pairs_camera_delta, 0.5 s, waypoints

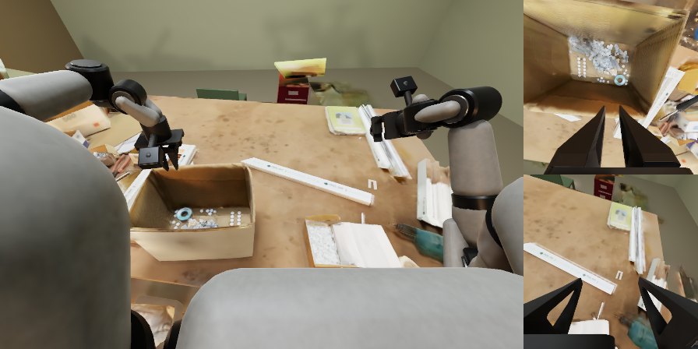R 366 -133 569, 12 -9 99, 98 -16 -14, 89. L -245 -23 535, 1 75 66, -98 12 -12, 21. Base. Camera 659, 0 -70 -72

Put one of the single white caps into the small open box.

R: rotation rx=+0.1 ry=-0.1 rz=+0.0 | L: position x=+0 y=+0 z=+0 rotation rx=+0.0 ry=+0.0 rz=-0.1 grip=+1 | base forward=+22 left=-3 turn_left=+0.0
